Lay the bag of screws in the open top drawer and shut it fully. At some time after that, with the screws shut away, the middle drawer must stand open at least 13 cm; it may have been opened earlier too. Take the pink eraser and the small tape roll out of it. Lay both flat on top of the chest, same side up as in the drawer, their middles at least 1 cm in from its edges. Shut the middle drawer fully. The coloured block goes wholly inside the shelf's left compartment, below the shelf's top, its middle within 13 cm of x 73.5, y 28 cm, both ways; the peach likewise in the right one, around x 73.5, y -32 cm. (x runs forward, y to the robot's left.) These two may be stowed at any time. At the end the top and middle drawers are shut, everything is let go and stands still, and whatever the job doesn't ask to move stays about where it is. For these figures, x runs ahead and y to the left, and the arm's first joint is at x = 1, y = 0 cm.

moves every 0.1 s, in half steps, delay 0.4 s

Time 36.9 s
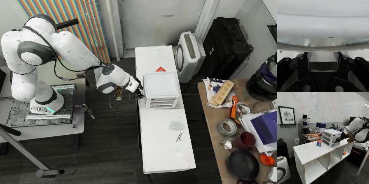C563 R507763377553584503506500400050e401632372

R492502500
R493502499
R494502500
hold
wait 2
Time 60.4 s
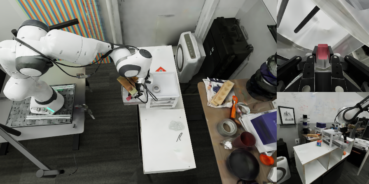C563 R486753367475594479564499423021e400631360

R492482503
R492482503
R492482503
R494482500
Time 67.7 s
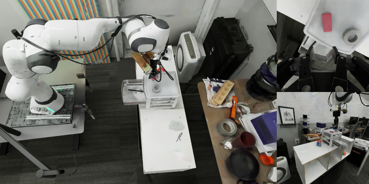C563 R509721384487599491552499415044e402633365

R305602461506556476500
R342594466505550474500
R376584471504544473500
R429590479504532476500
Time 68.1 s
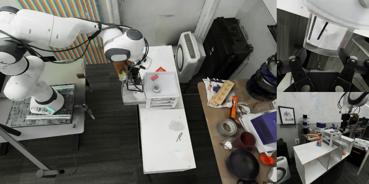C563 R487729381495600498533499406073e379620367

R469602490504522479500
R504596498504514482500
R527590504504510484500
R555562506504508487500
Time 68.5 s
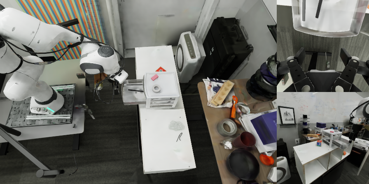C563 R464746376504600500513499401075e363616371

R574538509504506490500
R588514512504506490500
R599500511504506487500
R612496510504506487500
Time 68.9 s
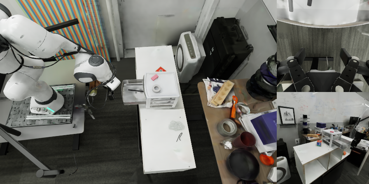C563 R459760374512599500508499400075e367617370

R621496509504506487500
R630500508504506487500
R636502510505506486500
R636502513505506477500
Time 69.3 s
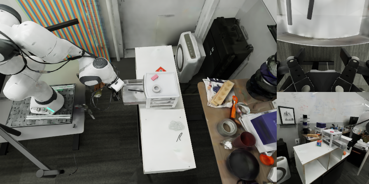C563 R467763375515599500508499400075e376619367

R632500515505504469500
R622500517505504457500
R609498515506504453500
R584498516506504462500
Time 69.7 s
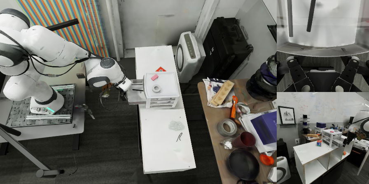C563 R481762375520598501508499400075e384622364

R570498517506504467500
R568494515506504470500
R567492514504502476500
R564492514502502483500
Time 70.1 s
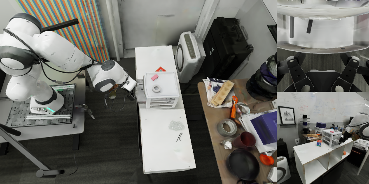C563 R495762375538592501507498400075e392626364

R564492511503502489500
R565492510503502491500
R555492508503502494500
R543496507503502494500
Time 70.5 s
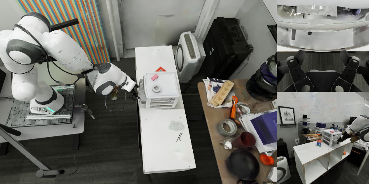C563 R500762376549587503507499400075e396628370

R534498505
R527498504
R526498505
R524498504
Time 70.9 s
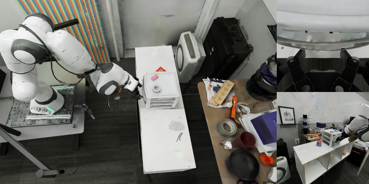C563 R505761377552586503507499400075e399630371

R521498504
R517500502
R510500501
hold
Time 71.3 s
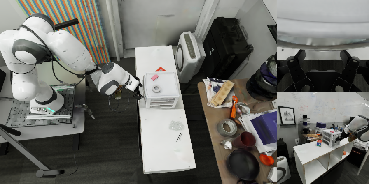C563 R507761377552585503506499400075e400630371

hold
hold
hold
hold
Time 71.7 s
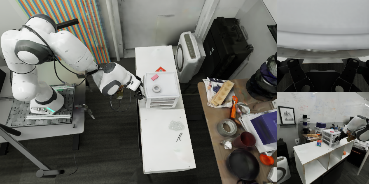C563 R509761378553585503506500400075e401631372

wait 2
R482496499499500501500
R462496500
R434496509495502514500
R404496520492504526500
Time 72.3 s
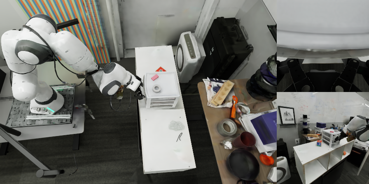C563 R509761378553585503506500400075e401631372

R400492551494510530509
R406480573498516528509
R425474608502524527507
R439474635506530525500
R459476651509534525500
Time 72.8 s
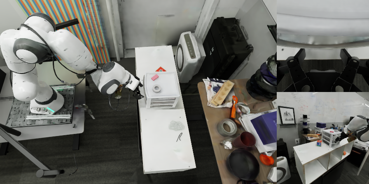C563 R505762379549587501506498400076e399630373

R480476658509538525500
R515478641505542518500
R543482626502546513500
R563494596496544507500
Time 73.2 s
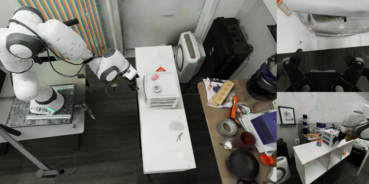C563 R499758395541591499496500400084e392626376

R574506573494542503500
R568514545492536503500
R560516527492530503500
R563516518490528502500
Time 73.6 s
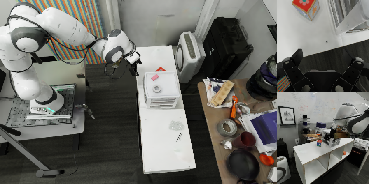C563 R502752416536593495477504403084e391627383

R567512517490530499500
R587522510487538496500
R603532507486546495500
R600550490484548493500
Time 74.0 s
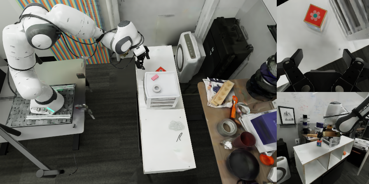C563 R514751424537592488461504408084e398633391

R590564478484546493500
R562568473487536496500
R537562472490528499500
R514542483494518503500
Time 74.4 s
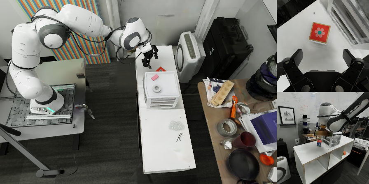C563 R528752425538590478446503416084e405642397

R497522492496512504500
R487508499499510507500
R480504501497508509500
R477504501499506510500
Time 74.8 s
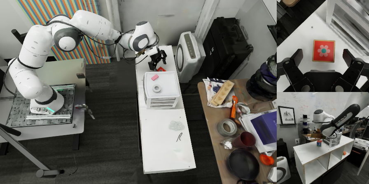C563 R539760420539586468433503426084e413654403

R475508501499506510500
R476510502500504508500
R483508503500502506500
R489504500
